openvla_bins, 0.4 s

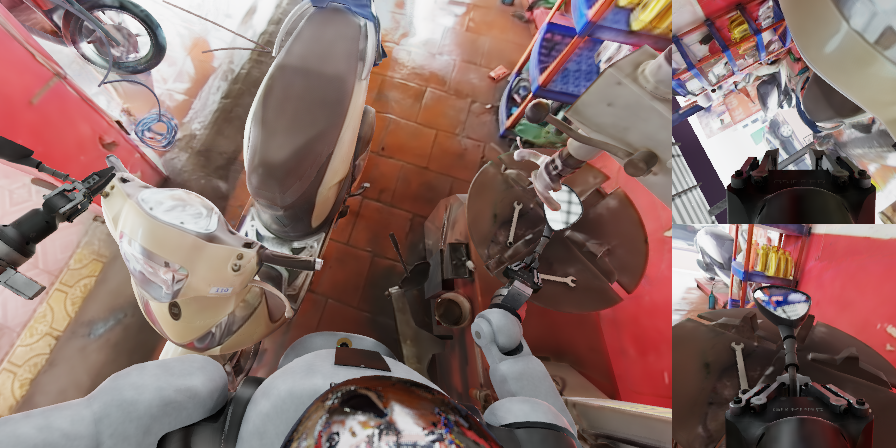R 549 92 909, 65 -50 57, 75 50 -42, 9. L -438 -96 635, 54 -68 50, -52 20 83, 37. Camera 962, 0 -36 -93

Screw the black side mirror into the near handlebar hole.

102 117 121 135 150 113 0 164 123 128 127 130 136 95
